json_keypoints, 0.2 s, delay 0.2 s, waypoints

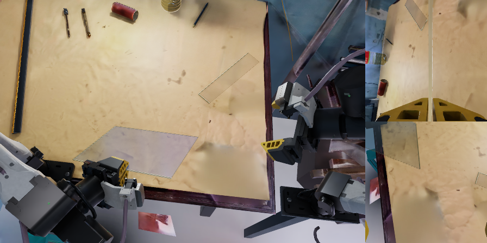R 88 -189 287, 20 75 -63, 97 -25 1, 93. L -8 120 194, 75 -44 -50, -60 -14 -79, 2. Camera -193 -21 820, 45 3 -89, 11 -99 2
{"right": {"points": [64.5, -279.0, 362.9, 33.1, -175.3, 286.3, 142.8, -203.2, 287.1]}, "left": {"points": [-97.8, 172.8, 253.9, -14.6, 118.9, 185.4, -1.4, 121.9, 202.6]}}

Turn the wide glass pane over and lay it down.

{"right": {"points": [64.9, -278.7, 357.8, 31.9, -176.1, 280.2, 142.3, -203.6, 280.4]}, "left": {"points": [-25.2, 181.2, 354.5, 27.5, 119.4, 265.6, 44.7, 125.6, 273.8]}}
